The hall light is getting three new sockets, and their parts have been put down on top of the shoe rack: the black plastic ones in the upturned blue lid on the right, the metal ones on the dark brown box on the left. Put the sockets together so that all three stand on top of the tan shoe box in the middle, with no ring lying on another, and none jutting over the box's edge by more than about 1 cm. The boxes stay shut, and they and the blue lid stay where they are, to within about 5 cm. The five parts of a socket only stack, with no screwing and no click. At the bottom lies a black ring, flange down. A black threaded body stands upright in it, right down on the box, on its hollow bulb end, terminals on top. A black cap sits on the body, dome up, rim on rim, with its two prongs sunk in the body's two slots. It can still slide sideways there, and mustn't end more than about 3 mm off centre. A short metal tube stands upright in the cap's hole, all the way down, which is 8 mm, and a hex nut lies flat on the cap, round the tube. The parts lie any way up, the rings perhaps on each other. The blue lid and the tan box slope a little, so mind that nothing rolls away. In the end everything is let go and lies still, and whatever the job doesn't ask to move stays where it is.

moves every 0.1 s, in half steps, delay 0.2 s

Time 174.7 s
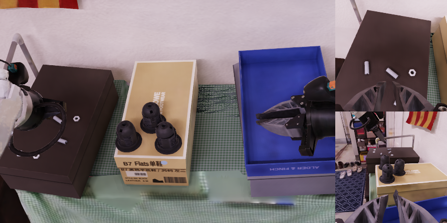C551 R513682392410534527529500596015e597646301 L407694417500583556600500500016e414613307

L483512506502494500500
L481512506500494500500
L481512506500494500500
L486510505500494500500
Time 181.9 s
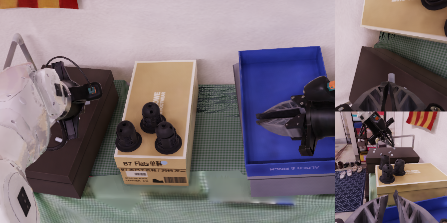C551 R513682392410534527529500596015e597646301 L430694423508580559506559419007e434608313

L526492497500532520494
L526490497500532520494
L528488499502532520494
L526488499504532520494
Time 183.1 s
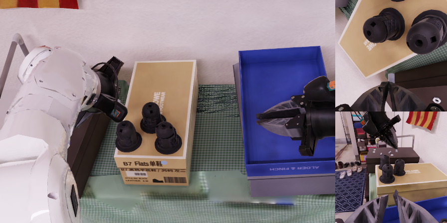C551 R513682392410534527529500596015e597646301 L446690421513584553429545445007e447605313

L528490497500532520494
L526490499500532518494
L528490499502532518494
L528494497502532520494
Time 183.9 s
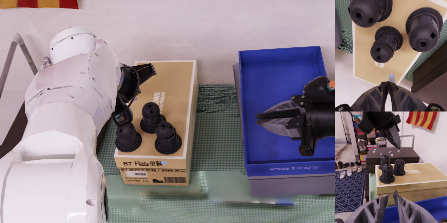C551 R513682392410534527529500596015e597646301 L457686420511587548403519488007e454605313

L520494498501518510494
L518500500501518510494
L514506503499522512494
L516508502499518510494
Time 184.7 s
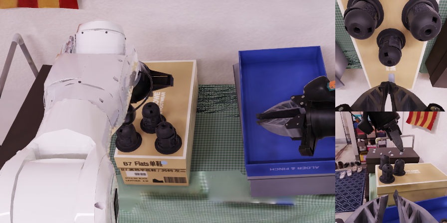C551 R513682392410534527529500596015e597646301 L462687420509588546401502516007e456606314

L506510501500506502494
L504504500
L502504498
hold
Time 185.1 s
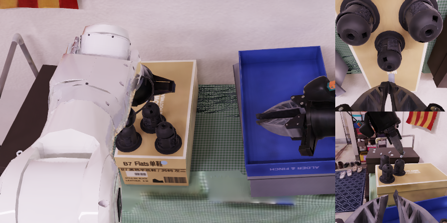C551 R513682392410534527529500596015e597646301 L463689420509588546402500520007e457607315

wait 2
L502502496
L503502494
L504502496500502500494
L504502498
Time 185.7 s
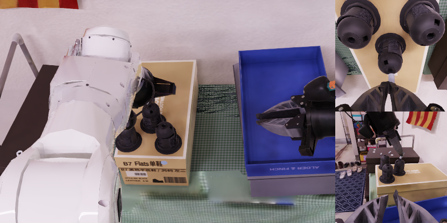C551 R513682392410534527529500596015e597646301 L463690419509588546402500520007e457607315

L502504498
L502504498
hold
L502502500
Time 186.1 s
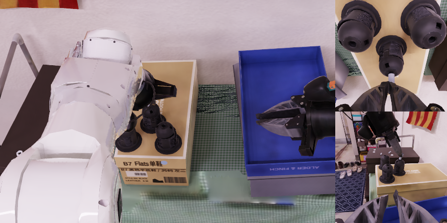C551 R513682392410534527529500596015e597646301 L463691419510588546402500521007e457607314

L502502502
L502502504
L502502504
L502504502502500500494
L500504498514500499494
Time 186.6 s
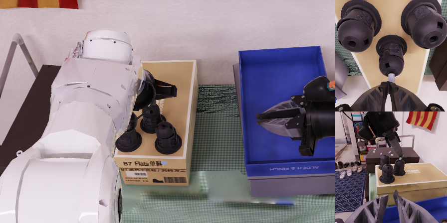C551 R513682392410534527529500596015e597646301 L463691420510588546402500521007e457606314

L499504494524500496494
L499504488525500493494
L499504488525500493494
L497506488524498496494
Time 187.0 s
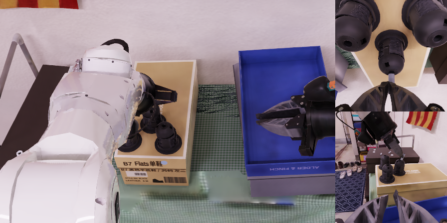C551 R513682392410534527529500596015e597646301 L464691420512579560402499521007e457603311

L497506488524498496494
L499508490519500494494
L499508490516500494494
L497510492510500497494
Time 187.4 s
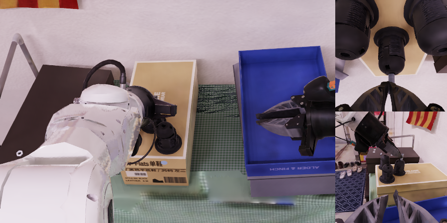C551 R513682392410534527529500596015e597646301 L463691419515566574402499521007e456601308

L497510492504500500494
L497510494
L497512494
L497512494
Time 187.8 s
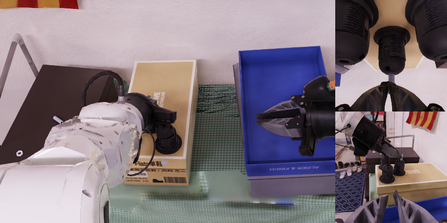C551 R513682392410534527529500596015e597646301 L463691419516561578402499521007e455600308

L497510494
L497510494
L497512494
L497510494
L499510494
L499510494
L500510496
L500508496
L499508494
L499510494
L500510496
L500508496
L499508494
L500502496
L500494496
L500480498490498501494
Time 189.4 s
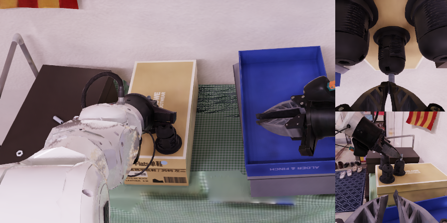C551 R513682392410534527529500596015e597646301 L463691419516561578402499521007e455600308

L500466500486496501494
L501458508480496504494
L504454516474494505494
L506468519472494505494
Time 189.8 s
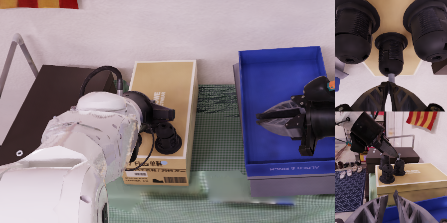C551 R513682392410534527529500596015e597646301 L462690416512572568402500518007e456599307

L508490517470494505494
L505504514478496504494
L508502515490498503494
L505506510490498503494
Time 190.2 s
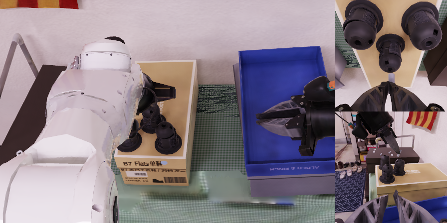C551 R513682392410534527529500596015e597646301 L463688418507586551401500513007e457603310

L505504510492500503494
L503498510
L503492508
L503490506
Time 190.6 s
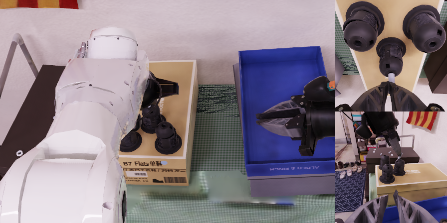C551 R513682392410534527529500596015e597646301 L463690418505589545401499512007e458606314

L503490508
L503490508
L502492504
L502496502
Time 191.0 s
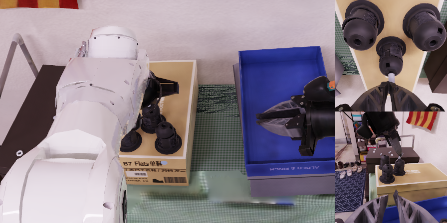C551 R513682392410534527529500596015e597646301 L463689419505589546401499512007e458606314

L502496502
hold
L500500502
L500502504502498498494
L500506504
L498508500
L498510498
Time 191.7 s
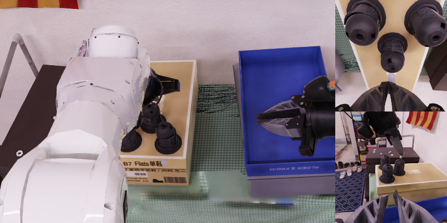C551 R513682392410534527529500596015e597646301 L464689420505588547401500512007e458606314

L498510498
L498510498
L498508500
L498508500
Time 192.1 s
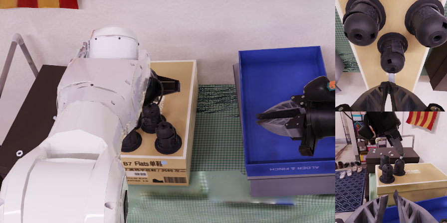C551 R513682392410534527529500596015e597646301 L464690420505588547401500512007e458607314

L498506502
L498504502502500500494
L498504502
L498506496514500499494
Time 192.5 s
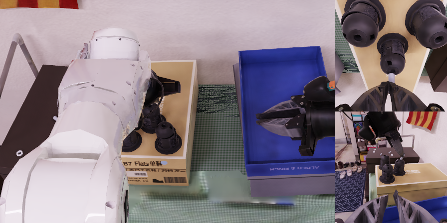C551 R513682392410534527529500596015e597646301 L464690420505588548401499512007e458606314

L498504496526500497494
L499506486524498498494
L501504488524500496494
L501506488526500497494
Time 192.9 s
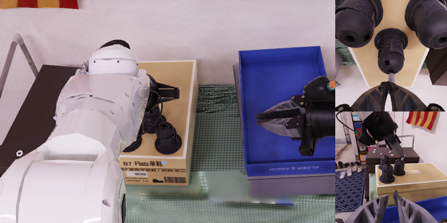C551 R513682392410534527529500596015e597646301 L463691421506579561401499511007e459603311

L499506488526500497494
L501508488520500498494
L501508490516500496494
L503510492510500497494
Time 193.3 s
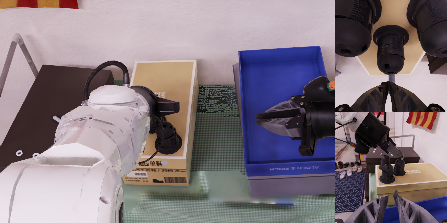C551 R513682392410534527529500596015e597646301 L463691420508566575401499511007e459601308

L501510492504500500494
L501510494
L501512494
L501510494
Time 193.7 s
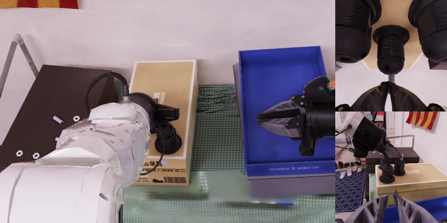C551 R513682392410534527529500596015e597646301 L463691419508561579401499511007e459600308

L502510496
L502510496
L501510494
L502510496
L502510496
L502508496
L502508496
L502508496
L502508496
L502508496
L502508496
L502508496
L502508496
L502508496
L500502496
L500496496
L500490498492500499494
L500484500488500501494
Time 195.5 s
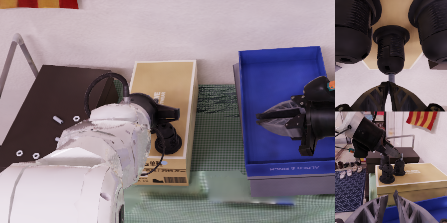C551 R513682392410534527529500596015e597646301 L463691419508561579401499511007e459600308

L500484504480500502494
L499484508476500502494
L499484512474500503494
L497484512472500503494
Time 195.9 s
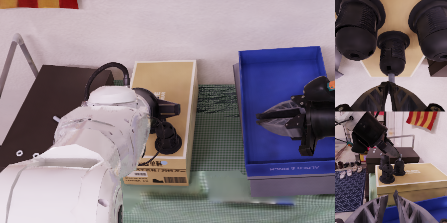C551 R513682392410534527529500596015e597646301 L464691418507574567401500511007e459600308

L495486515474500503494
L496486517478500502494
L495490515488500501494
L495494515496500500494
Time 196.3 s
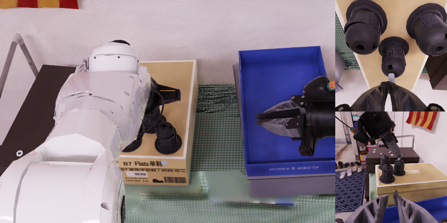C551 R513682392410534527529500596015e597646301 L464690418506587548401500512007e459604311

L495496509
L495490509
L495490507
L495490507
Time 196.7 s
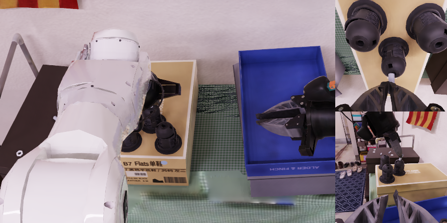C551 R513682392410534527529500596015e597646301 L464691418505589546401500512007e458607314

L499492506
L498492504
L498494502
hold
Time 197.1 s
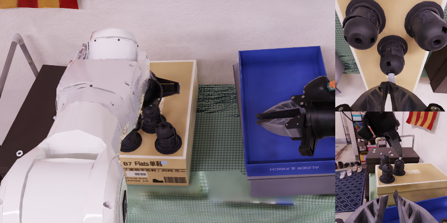C551 R513682392410534527529500596015e597646301 L463690419505588547401500512007e458606314

hold
hold
L500502498
L500504498
L500506496
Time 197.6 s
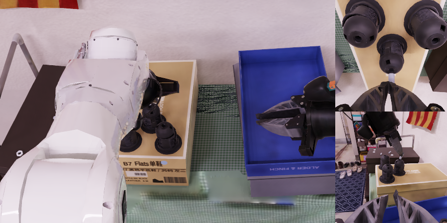C551 R513682392410534527529500596015e597646301 L463690419506588547401500512007e458606314

L500506496
L502506498
L502504498
L500506500
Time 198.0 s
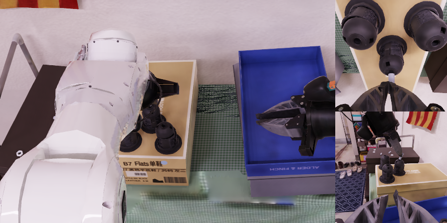C551 R513682392410534527529500596015e597646301 L463690419506588547401500512007e458606314

L500506500
L502506500
L502506502
L502506502
L500506502502500502494
L500506498514500499494
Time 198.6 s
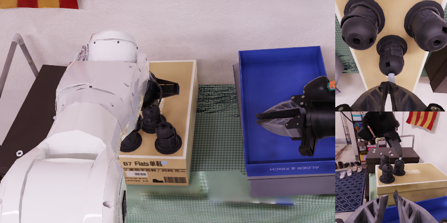C551 R513682392410534527529500596015e597646301 L463691419506588547401500512007e458606313

L501506494524500498494
L501506488524500498494
L501506486524500498494
L503508486526500497494
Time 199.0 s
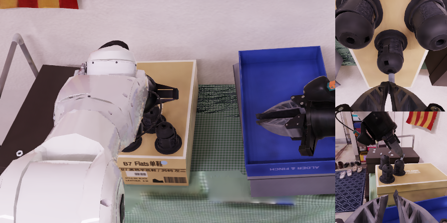C551 R513682392410534527529500596015e597646301 L463691420507579561401500512007e458603311

L503510486524500498494
L503510488520500498494
L503512490516500498494
L503512490510500499494
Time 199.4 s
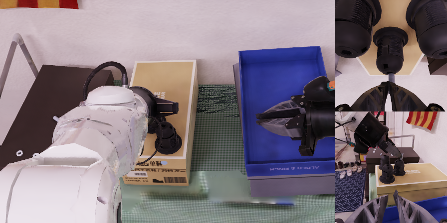C551 R513682392410534527529500596015e597646301 L463691419508565575401500512007e458600308

L503512490
L503512492
L503514494
L503514494
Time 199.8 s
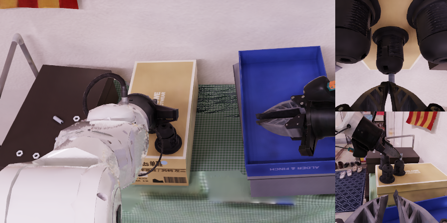C551 R513682392410534527529500596015e597646301 L462691419509561579401500512007e458600307

L503514494
L503514494
L503514494
L503512494
L501512494
L501512494
L501512494
L501510494
L501510494
L501510494
L501510494
L501512494
L501512494
L501504494
L501498494
L502492496492500501494
L502488498488500501494
L502488502480500504494
L501488506474500505494
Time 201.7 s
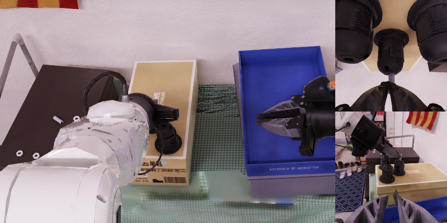C551 R513682392410534527529500596015e597646301 L463691418508566575401500511007e459600307

L499488510472500503494
L497488514472500503494
L497488514474500503494
L497490514478500502494
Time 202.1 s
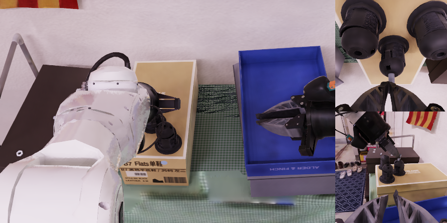C551 R513682392410534527529500596015e597646301 L463691417506582557401500512007e459602309

L497492514486500501494
L495494513494500501494
L495494509
L495492507
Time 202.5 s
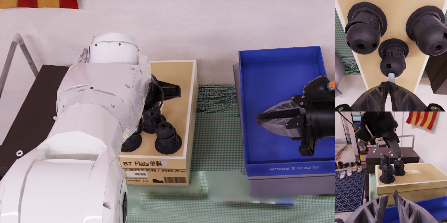C551 R513682392410534527529500596015e597646301 L464691418505589546401500512007e458606313

L497492506
L497490506
L497492506
L498494504
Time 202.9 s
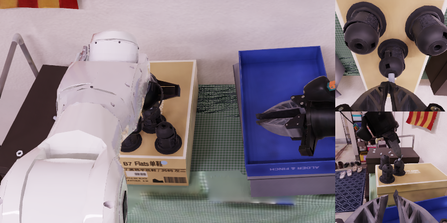C551 R513682392410534527529500596015e597646301 L463691418505589546401500512007e458606314

hold
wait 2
L502500498
hold
L502502496
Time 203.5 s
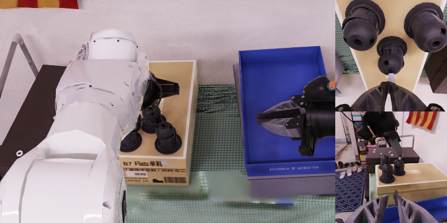C551 R513682392410534527529500596015e597646301 L463690419505588547401500512007e458606314

L503502494
L504502496
L502502498
L502504500
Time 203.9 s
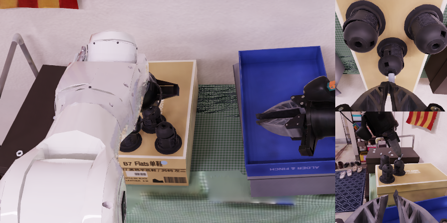C551 R513682392410534527529500596015e597646301 L463691418506588547401500512007e458606313

L502506500
L502504500
L502506500
L502506500
L502504500
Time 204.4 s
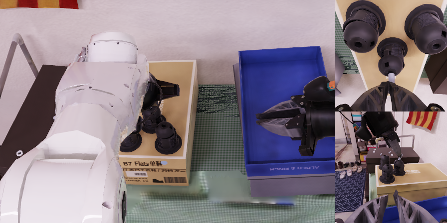C551 R513682392410534527529500596015e597646301 L463691418506588547401500512007e458606313

hold
hold
hold
hold
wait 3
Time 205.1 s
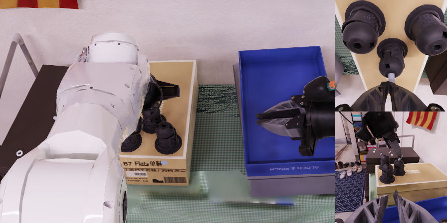C551 R513682392410534527529500596015e597646301 L463692418505588546401500512007e458606313

L500502500
hold
L500502502504500502494
L500502502506500501494
L502502496506500499494
L500500496508500499494
L500500496508500499494
L500502496508500499494
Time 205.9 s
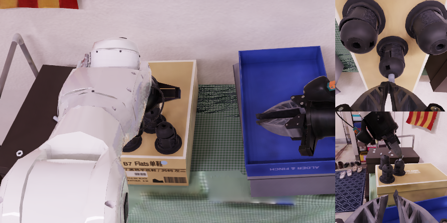C551 R513682392410534527529500596015e597646301 L463692419505585552401499512007e459605312

L500502496510500499494
L499502494510500499494
L499502494510500499494
L499502494510500499494
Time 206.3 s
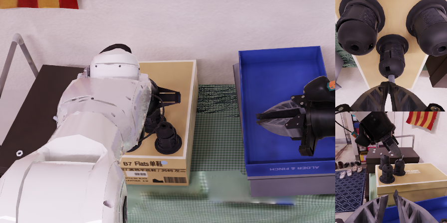C551 R513682392410534527529500596015e597646301 L463692419506581558401499512007e459603310

L499502494510500499494
L499502494512500499494
L500502496506500499494
L500502496
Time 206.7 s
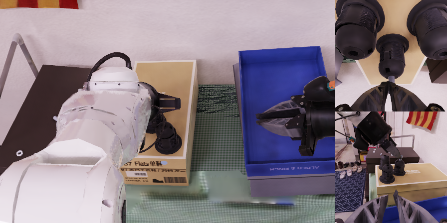C551 R513682392410534527529500596015e597646301 L463692418507576565401499512007e459601309

hold
hold
L500500498506500499494
L500500498512500499494
L500502496514500499494
